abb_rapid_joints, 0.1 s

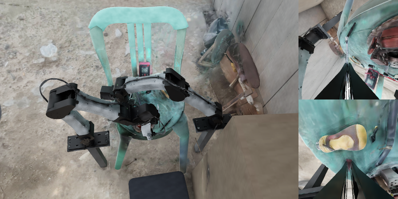R joints 75 141 121 -71 0 89, 127 126 14, 0 -1 -100, -25 -97 1, 10. L joints -93 80 40 -7 -22 113, 42 -29 95, 34 -65 -68, 41 76 -51, 5. Camera -434 94 1055, 51 -9 -86, -16 -99 1
T_ROB_R: MoveAbsJ [74.5,141.2,121.3,-70.8,0.1,88.8], vmax, fine, tool0;
T_ROB_R: g_MoveTo 10.5;
T_ROB_L: MoveAbsJ [-93.3,80.4,39.7,-7.0,-22.3,113.3], vmax, fine, tool0;
T_ROB_L: g_MoveTo 5.3;

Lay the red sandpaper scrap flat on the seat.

T_ROB_R: MoveAbsJ [72.7,130.3,113.0,-67.7,-1.3,65.7], vmax, fine, tool0;
T_ROB_R: g_MoveTo 0.0;
T_ROB_L: g_MoveTo 0.0;
